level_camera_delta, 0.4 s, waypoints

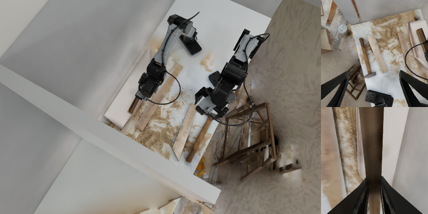R -90 1294 533, -39 91 12, -83 -41 39, 24. L 196 1077 332, -34 88 -32, -73 -3 68, 98. Camera 1394, 0 95 31, 100 0 0

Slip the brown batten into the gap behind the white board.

R433495558500498510486 L500500500500500500500
